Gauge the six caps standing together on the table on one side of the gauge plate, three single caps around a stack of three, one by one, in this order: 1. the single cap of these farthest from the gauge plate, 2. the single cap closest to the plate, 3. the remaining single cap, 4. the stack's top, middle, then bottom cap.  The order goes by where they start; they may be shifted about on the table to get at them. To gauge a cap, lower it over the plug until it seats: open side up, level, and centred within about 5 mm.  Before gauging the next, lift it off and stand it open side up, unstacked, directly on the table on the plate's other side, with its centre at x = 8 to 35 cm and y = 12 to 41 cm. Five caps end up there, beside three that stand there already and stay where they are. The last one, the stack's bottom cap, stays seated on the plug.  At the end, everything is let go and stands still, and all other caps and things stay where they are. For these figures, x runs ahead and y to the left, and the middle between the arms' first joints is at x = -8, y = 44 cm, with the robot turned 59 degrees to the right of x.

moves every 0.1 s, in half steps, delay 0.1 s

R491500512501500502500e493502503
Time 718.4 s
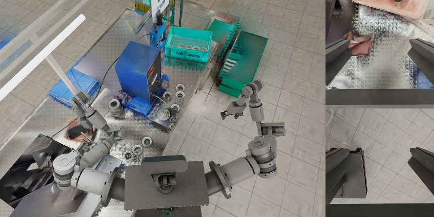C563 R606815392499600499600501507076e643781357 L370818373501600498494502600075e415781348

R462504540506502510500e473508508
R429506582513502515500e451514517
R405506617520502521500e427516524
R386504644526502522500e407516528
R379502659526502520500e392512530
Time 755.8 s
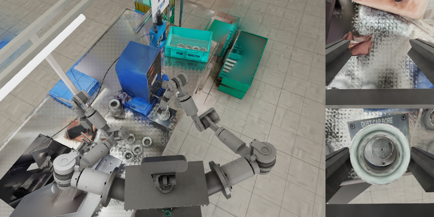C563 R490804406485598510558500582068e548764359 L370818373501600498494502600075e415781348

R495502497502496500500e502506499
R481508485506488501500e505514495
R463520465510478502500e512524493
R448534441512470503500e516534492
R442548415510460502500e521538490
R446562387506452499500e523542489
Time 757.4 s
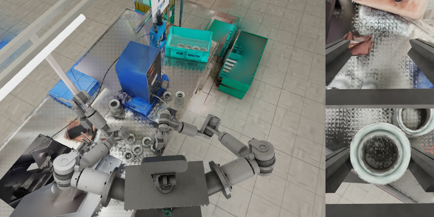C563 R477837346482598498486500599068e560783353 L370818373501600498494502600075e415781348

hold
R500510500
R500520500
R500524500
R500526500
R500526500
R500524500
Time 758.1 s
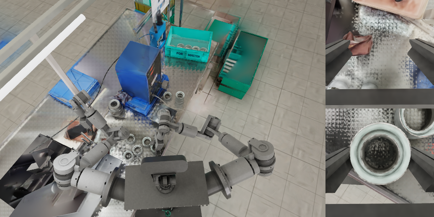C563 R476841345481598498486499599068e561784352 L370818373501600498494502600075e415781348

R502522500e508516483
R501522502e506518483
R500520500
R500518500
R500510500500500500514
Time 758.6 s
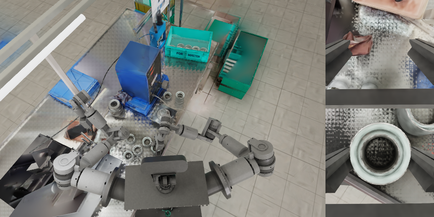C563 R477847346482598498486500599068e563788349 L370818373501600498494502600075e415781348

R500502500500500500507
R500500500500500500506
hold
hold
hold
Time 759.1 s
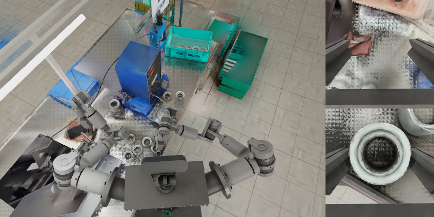C563 R476848346481598498486500599073e563788349 L370818373501600498494502600075e415781348

hold
R500490500
R500480500
R500476500
R500474500
R500474500
R500474500
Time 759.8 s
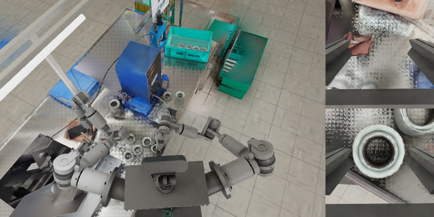C563 R477843346482598498486500599073e561786350 L370818373501600498494502600075e415781348

R500476500
R498476500
R498484500
R500494500
hold
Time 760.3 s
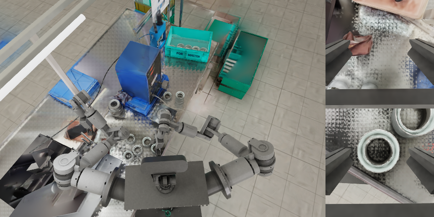C563 R477838346482598498486499599073e561784352 L370818373501600498494502600075e415781348

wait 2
R510490517499504504500e519504508
R542462565497514514500e565510532
R587432621497524522500e615514554
R624416648502528525500e645512557
R633420636510526521500e640506543
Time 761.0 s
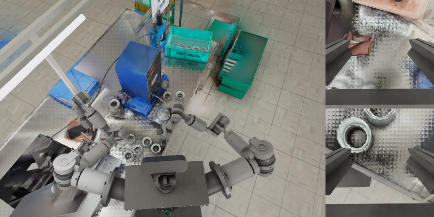C563 R488827363470595500498499600073e574786358 L370818373501600498494502600075e415781348

R598448589509518512500e597500525
R543480535505508505500e543500510
R509496504
hold
hold
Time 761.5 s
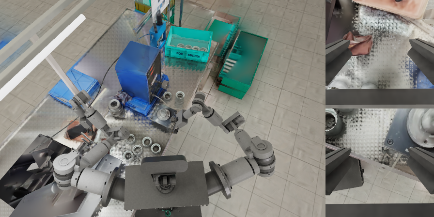C563 R504817378462592508509495599073e593786364 L370818373501600498494502600075e415781348

hold
R497498514498502501500e502500499
R493492548497506512500e510506494
R496488596497514522500e524516485
R517490639496522528500e534520479
R546498671499528531500e539522474
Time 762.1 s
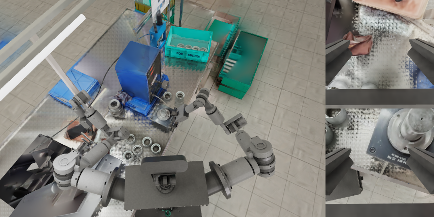C563 R503815392452587509515498599073e596788362 L370818373501600498494502600075e415781348

R580512685502534527500e544522471
R610528680505534522500e543520473
R622536654507530516500e540516477
R613538615504526509500e533512481
R575526567503516505500e521506489
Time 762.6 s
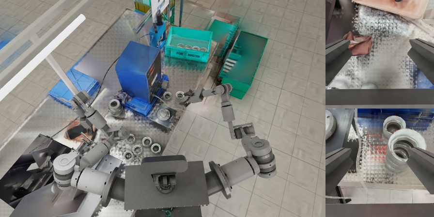C563 R527820436440575527541499591073e606793355 L370818373501600498494502600075e415781348

R529510523501506502500e510504494
R505502503
hold
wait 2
R494522501501498502500e499510487
R486574505506498512500e500530457
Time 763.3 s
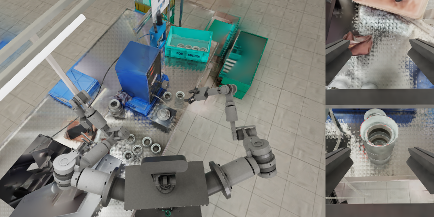C563 R534822443440574531545499589073e608794353 L370818373501600498494502600075e415781348

R489616504507500516500e504542431
R499602498503504513500e503534441
R501546496501504506500e501516471
R503514495
hold
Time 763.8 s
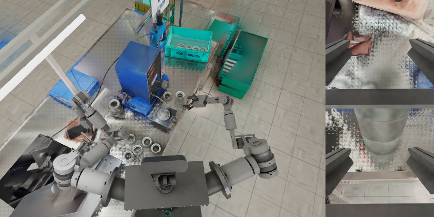C563 R533843442435568533545500589073e609801343 L370818373501600498494502600075e415781348

hold
hold
R493506504
R486512507
R482514508
R482516508
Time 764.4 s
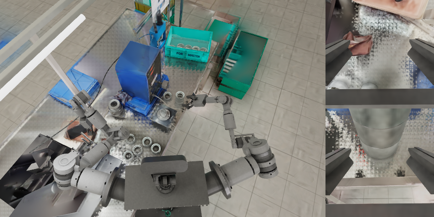C563 R531843444434567534546500589073e607801343 L370818373501600498494502600075e415781348

R481512510
R483512510
R481510510
R479508510
R479506510
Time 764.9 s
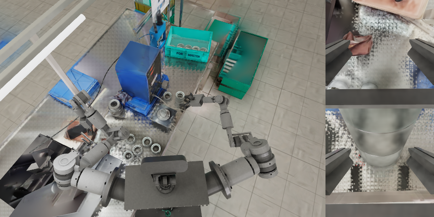C563 R526846446434567534546500589073e604800345 L370818373501600498494502600075e415781348

R479504511
R479504511
R479504511
R486500505500500500495
R496500501500500500495
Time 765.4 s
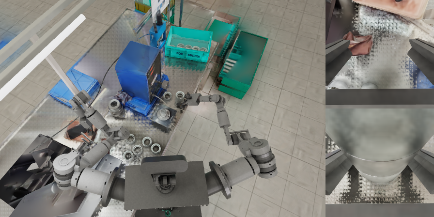C563 R521847449434567534546500589073e600798348 L370818373501600498494502600075e415781348

R500500500500500500495
R500500500500500500489
R500500500500500500495
R500500500500500500495
R509500506500500500495
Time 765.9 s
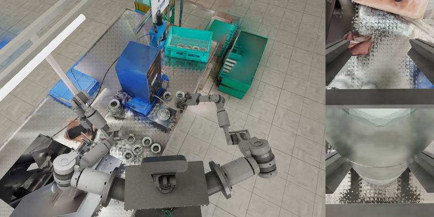C563 R521847449434567534546499589070e600798348 L370818373501600498494502600075e415781348

R518500512500500500505
R520500513
R522500513
R522500513
R522500513
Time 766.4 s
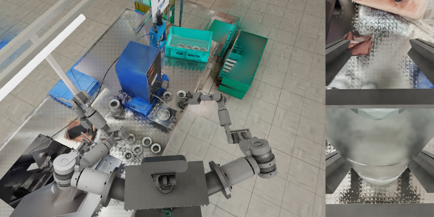C563 R524847451434567534545499589070e601797350 L370818373501600498494502600075e415781348

R522500513
R522500513
R521500515
R522500513
R514500509500500500514
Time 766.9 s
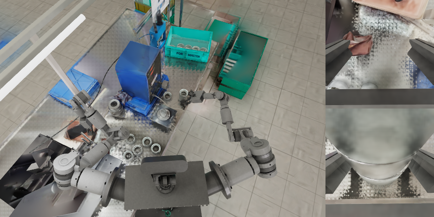C563 R529847455434567534545500589070e603795352 L370818373501600498494502600075e415781348

R503500503500500500505
hold
hold
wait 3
R512496494
R521494490499500498500
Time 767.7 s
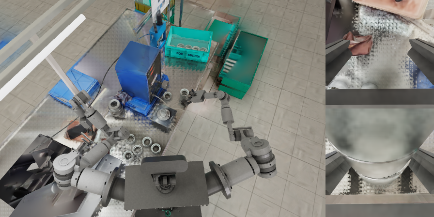C563 R531847455434567534545499589073e604795353 L370818373501600498494502600075e415781348

R525492489499500496500
R523490489499500496500
R521488489
R521484490499500496500
R517480490
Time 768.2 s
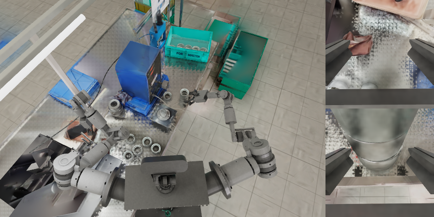C563 R536844453436569533546499589073e608795352 L370818373501600498494502600075e415781348

R514476493499500496500
R512476494
R507474497499500498500
R504474499497500497500
R504472499
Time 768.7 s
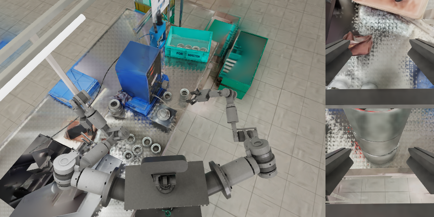C563 R540839451438572532546500589073e610795352 L370818373501600498494502600075e415781348

R504472499499500496500
R502472500
R500470502499498496500
R500472500
R498470501
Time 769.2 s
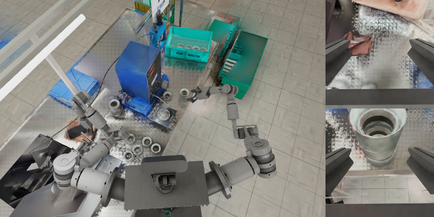C563 R540831451440574530545500589073e610792356 L370818373501600498494502600075e415781348

R498472501499500498500
R498472501
R498470501499500496500
R500472502
R497472503
